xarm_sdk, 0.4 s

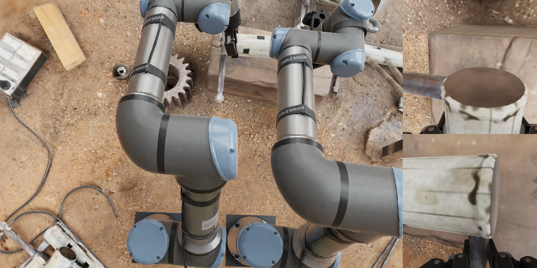R 531 -267 199, -10 29 -95, -6 -96 -29, 23. L 606 -86 196, -22 -23 -95, 98 -6 -21, 72. Camera 60 -19 1260, 23 3 -97, 3 -100 -3
right.set_servo_cartesian([531.4, -267.3, 199.0, -163.2, 6.8, -1.8])
right.set_gripper_position(224)
left.set_servo_cartesian([606.2, -86.4, 195.7, -167.5, 13.8, 89.4])
left.set_gripper_position(694)

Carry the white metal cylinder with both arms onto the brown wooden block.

right.set_servo_cartesian([536.0, -270.8, 184.8, -163.1, 6.5, -2.1])
right.set_gripper_position(3)
left.set_servo_cartesian([612.1, -90.1, 182.4, -167.7, 13.9, 89.3])
left.set_gripper_position(301)
